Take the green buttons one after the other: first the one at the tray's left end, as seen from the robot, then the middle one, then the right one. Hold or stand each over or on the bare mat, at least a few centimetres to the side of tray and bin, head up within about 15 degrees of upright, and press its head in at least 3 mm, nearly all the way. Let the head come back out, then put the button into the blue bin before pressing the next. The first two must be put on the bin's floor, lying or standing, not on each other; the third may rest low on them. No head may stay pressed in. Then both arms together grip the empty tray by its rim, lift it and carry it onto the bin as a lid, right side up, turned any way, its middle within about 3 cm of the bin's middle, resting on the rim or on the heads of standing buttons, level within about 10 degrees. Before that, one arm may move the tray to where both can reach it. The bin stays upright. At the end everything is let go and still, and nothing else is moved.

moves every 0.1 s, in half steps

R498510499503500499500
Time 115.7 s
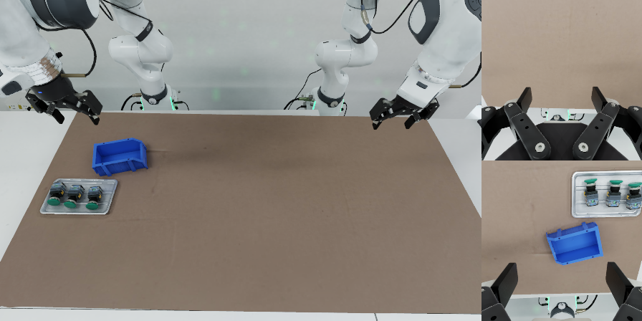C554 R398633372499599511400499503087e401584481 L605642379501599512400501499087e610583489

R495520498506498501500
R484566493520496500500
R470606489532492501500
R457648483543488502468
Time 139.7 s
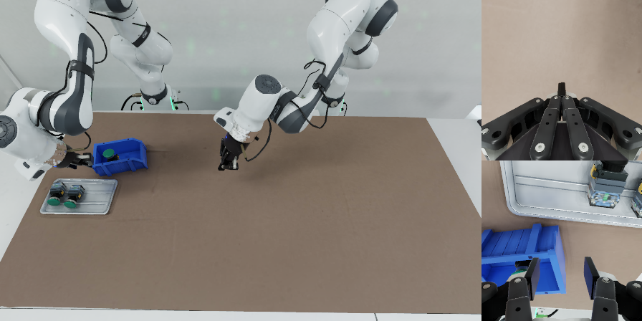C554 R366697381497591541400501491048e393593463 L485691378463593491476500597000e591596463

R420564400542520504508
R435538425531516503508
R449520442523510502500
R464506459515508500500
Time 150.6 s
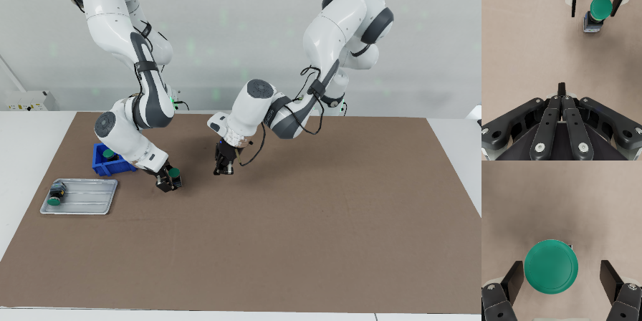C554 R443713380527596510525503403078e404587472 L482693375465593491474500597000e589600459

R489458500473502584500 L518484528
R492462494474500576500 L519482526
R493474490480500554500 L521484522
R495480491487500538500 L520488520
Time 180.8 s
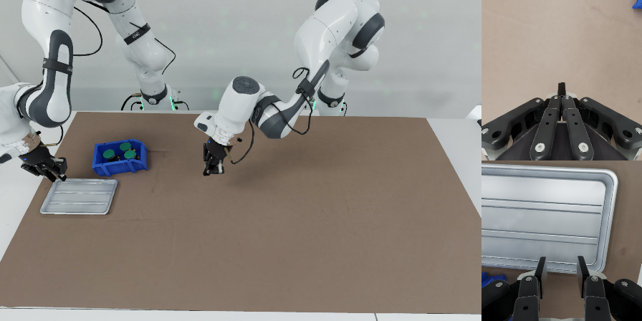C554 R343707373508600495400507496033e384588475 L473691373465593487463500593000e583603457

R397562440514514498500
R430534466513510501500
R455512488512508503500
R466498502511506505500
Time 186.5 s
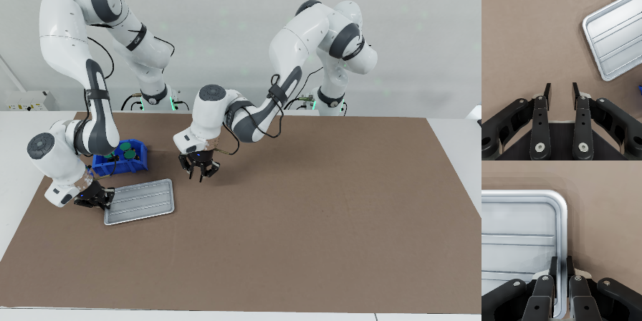C554 R388721357508600502403509477011e387596459 L462705376478597487404480518033e567613458

R595484537501486503490 L427562502531418503500
R569484531501490503490 L428560505531422505500
R536484523499494502490 L438548505524444504500
R512486517 L452538505520462505500
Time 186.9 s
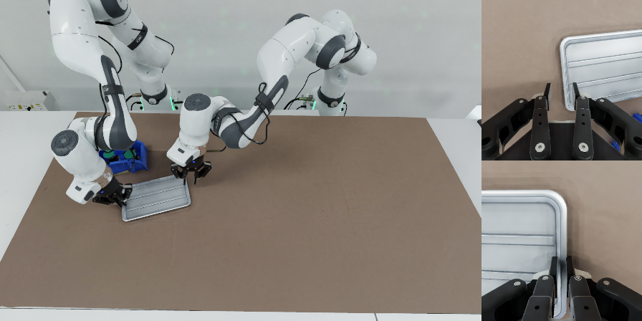C554 R399721359508600503405509472010e390594460 L456712377481598490405479479033e560622457

R501486513 L463526503514482502500
R499486513 L474518504510492502500
R499486513 L478512505508496501500
R499486513 L478512510508498501500
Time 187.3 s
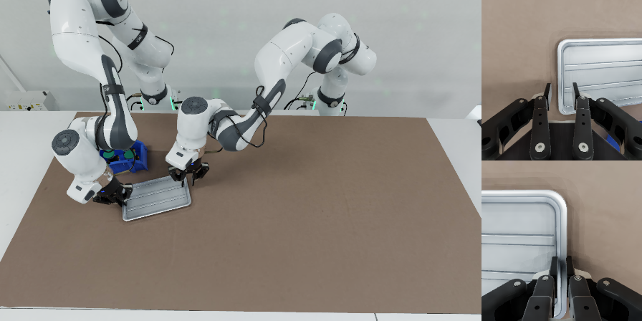C554 R399721360508600503405508471010e391594460 L454712376481598490406479472033e559625456

R499486513 L479514512508500501500
R500488511 L479516512508500501500
R499492506 L480512506505502502500
R500496504 L483506499
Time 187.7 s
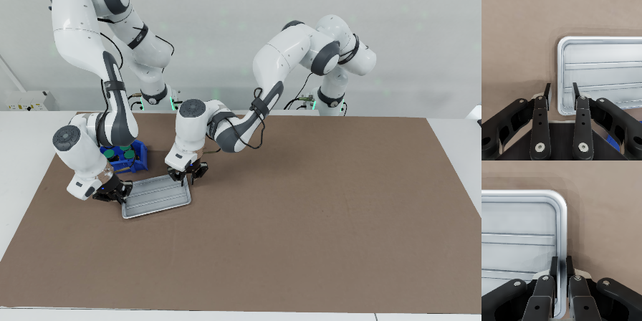C554 R399719361507600502405507471010e391593462 L453715378481598494406480471033e558627456

L487496494
L494490493
R502502496 L500488496
R502502496 L503492499
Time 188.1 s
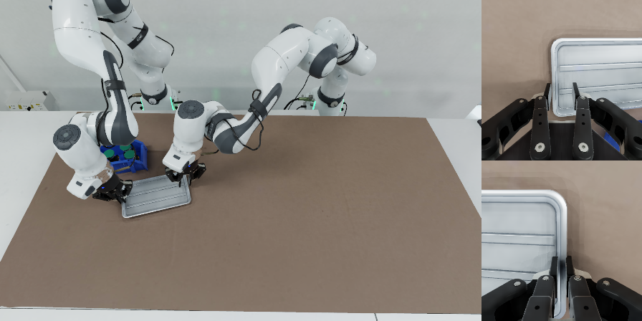C554 R399719361507600502405507471010e392593463 L451715377480598494407479471033e557629455

R502502496 L504496502
R502502496 L505500502
R502502496 L505500502
R502502496 L505500502
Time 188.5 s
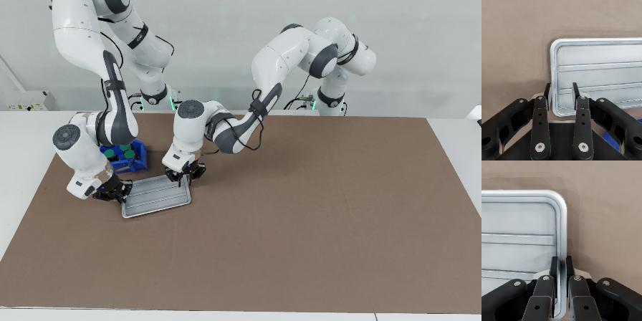C554 R399719361507600502404507471010e392593463 L451714377480598494406479472033e557629455

R502502496 L505500502
R502502496 L505500502
R502502496 L505500502
R502502496 L505500502
R502502496 L505500502
R502502496 L504498502
R502502496 L504498502
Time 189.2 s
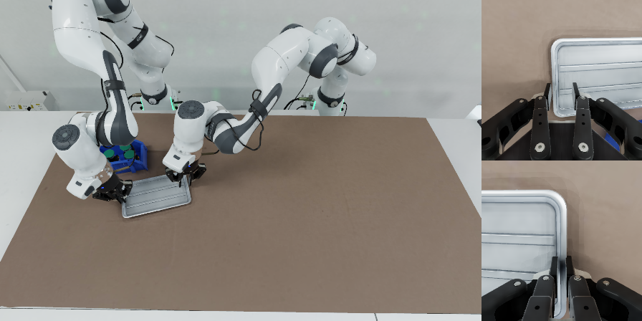C554 R399719362507600502404508471010e392593463 L452715377480598494406479472033e557629455

R502502496 L504496502
R500502496 L502496501
R500502496 L501496503
hold
hold
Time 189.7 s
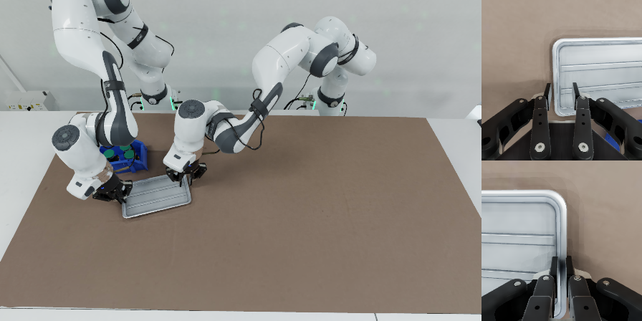C554 R399719361508600502405508471010e391593462 L452714377481598494406480472033e557628455

hold
hold
hold
hold
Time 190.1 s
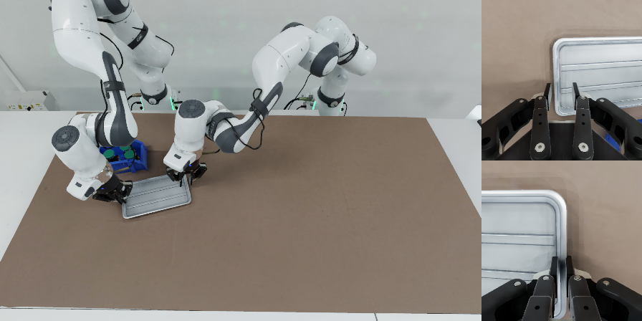C554 R399719361508600502405508471010e391593462 L452714377480598494406479472033e557628455

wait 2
R499500502 L499508502
L502518505
R498500504 L502530505
R498500504 L502540505
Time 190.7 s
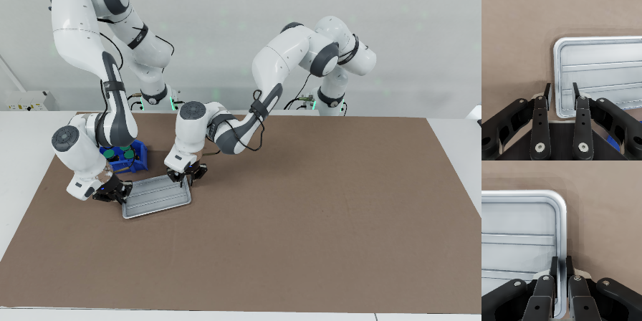C554 R399719361508600503405508471010e391593462 L452717378480598494406479472033e557628455

R498500504 L501534503
R498500504 L498528499
R498500504 L497522497
R498500504 L496520494
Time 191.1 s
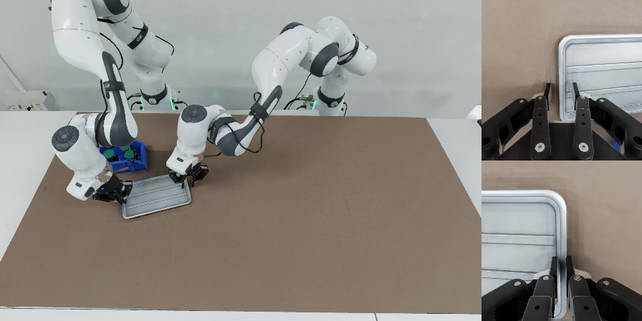C554 R399719361508600503405508471010e391593462 L453720379480598494406480472033e557628455

R498500504 L494518493
R498500504 L494518493
R498500504 L493514492
R498500504 L493514492
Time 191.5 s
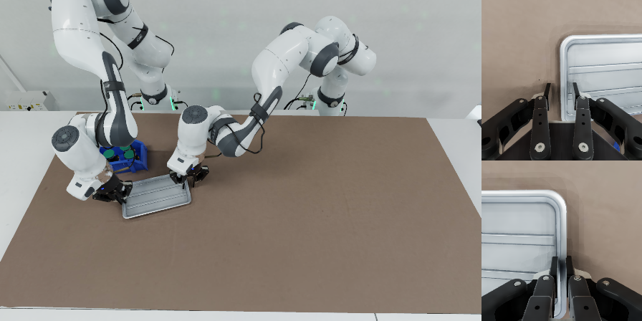C554 R399719361508600503405508471010e391593462 L453721379481598494406480472033e557628455

R498500504 L493512492500502500466
R498500504 L493514492500502500466
R498500504 L493512492500500500467
L493510492500500500484
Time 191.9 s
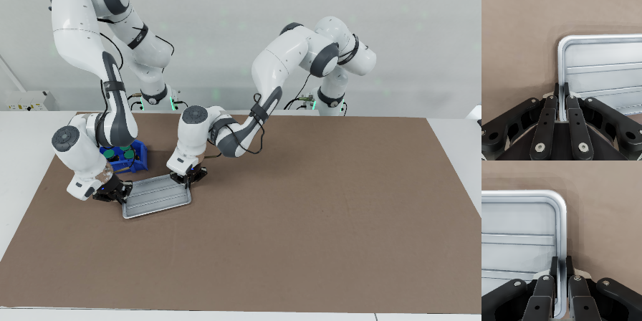C554 R399719361508600503405508471010e391593462 L453721378480598494406479472009e557628455

L496512494501500498490
L496512494501500498490
L496512494501500498490
L496512494
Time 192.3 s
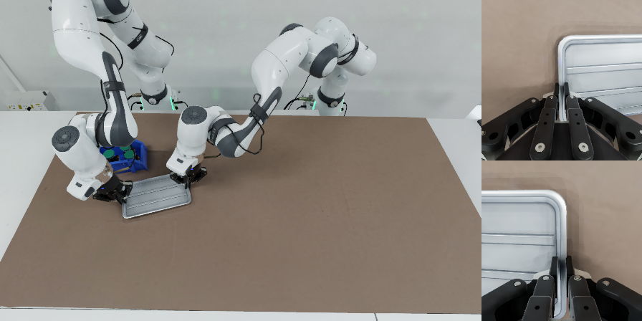C554 R399719361508600503405508471010e391593462 L453721378480598494406480472009e557629455

L496512494
L496512494
L497512497
L497512497
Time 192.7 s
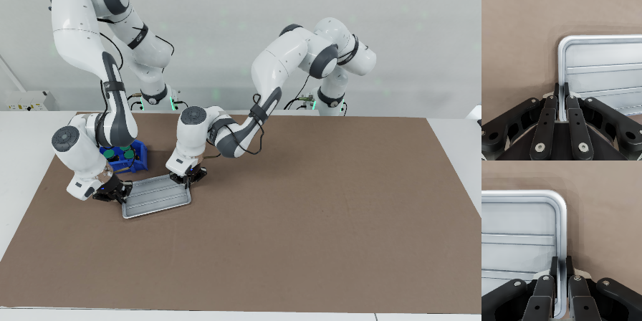C554 R399719361508600503404508472010e391593462 L453721378481598495406480472009e557629455

L497512497
L497512497
L497512497
L497512497
L497512497
R500490500 L497504497
R500484500 L497498497
R500454500 L497466497
R502426501 L499434497
R503396503 L500396500
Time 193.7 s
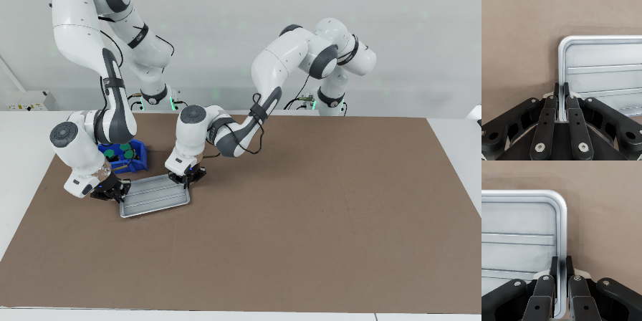C554 R398715361506600501404506471010e392591465 L452718377480598494406479472010e557629455

R506374507 L505368504
R510370507 L509358509
R515376507504498495490 L513358510
R509410515505498494490 L506388520
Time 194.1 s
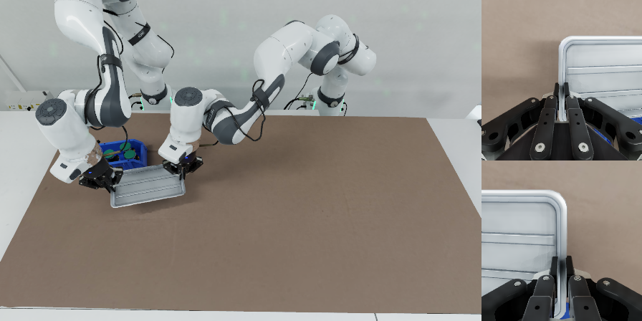C554 R397697361503600500404503473010e396587472 L451701377480598494406479473010e557627456

R498442523506496492490 L498418530
R476472544506496492490 L475450550499498502490
R457490562506496492490 L453468569
R437498581504496491490 L435474589497496503490
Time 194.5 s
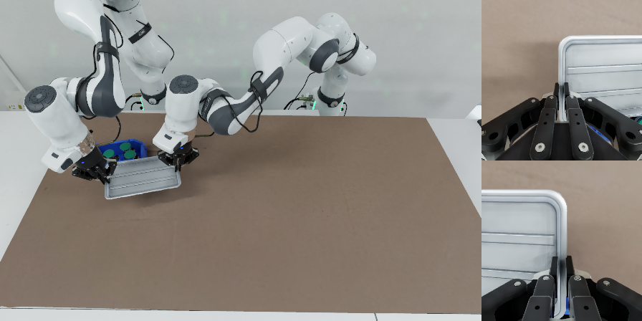C554 R394692365504600501404504473010e397585477 L448696381479598495406478474010e557625458

R424496595503496493490 L421476601496496505490
R417492601501498494490 L413476605496496505490
R417492601 L414480604496496505490
R419490597 L416480598494496504490
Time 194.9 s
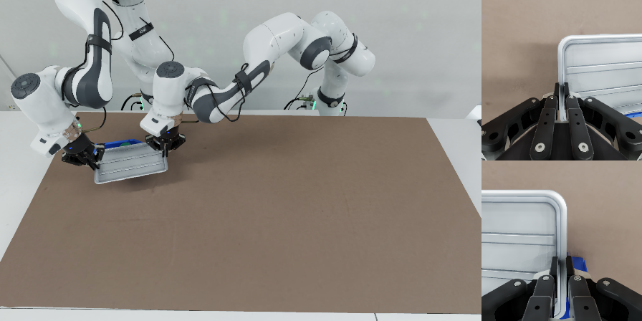C554 R379693381505600504404506472010e400582487 L433695398475597496407475474009e552626464

R418490593496498494490 L416480594494496504490
R427490579495498496490 L424480580492496503491
R437490566495498496490 L435482567492496503491
R458490540494498495490 L454484543491494500491
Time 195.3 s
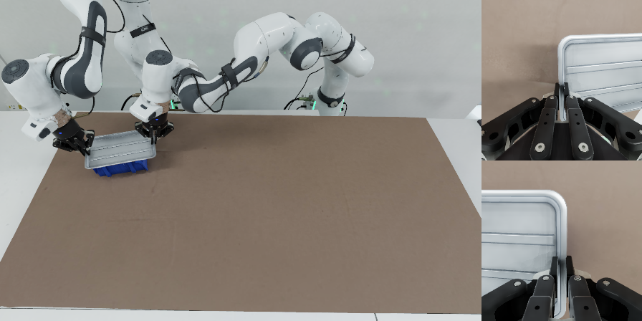C554 R367693395505600505404506472010e402581496 L421695412472596496408472474009e547629468

R475490522494498495490 L472482523491494500491
R490498502494498495490 L487488505492494499491
R501506494494496495490 L497494497493494497491
R505520489494496493490 L501504494493494497491
